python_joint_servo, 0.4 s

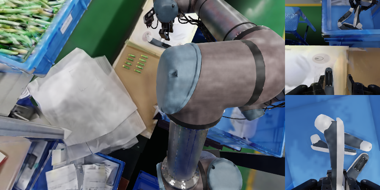R joints 117 -45 126 -170 -91 153, 345 83 -92, -2 -3 -100, 82 -57 0, 23. L joints 95 -57 86 -111 -104 -60, 629 373 163, -11 -24 -96, -92 39 1, 46. Camera 103 494 903, 27 1 -96, 1 -100 -1
right.servo_j([2.042, -0.783, 2.199, -2.968, -1.587, 2.670])
right.gripper.move(0.023)
left.servo_j([1.664, -1.000, 1.496, -1.929, -1.807, -1.048])
left.gripper.move(0.046)

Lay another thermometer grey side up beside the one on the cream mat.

right.servo_j([2.043, -0.817, 2.206, -2.941, -1.587, 2.672])
right.gripper.move(0.000)
left.servo_j([1.656, -1.030, 1.517, -1.923, -1.809, -1.058])
